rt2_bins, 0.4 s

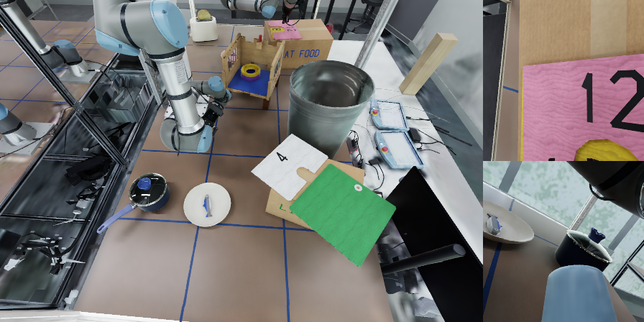R 134 -354 100, -43 -86 -28, -81 23 54, 68. L 628 643 286, -8 58 -81, 12 -80 -59, 30. Camera 413 -1126 991, -3 57 -82, 100 5 0

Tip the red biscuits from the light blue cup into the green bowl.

0 130 112 130 203 140 131 174 128 128 128 128 128 128 168
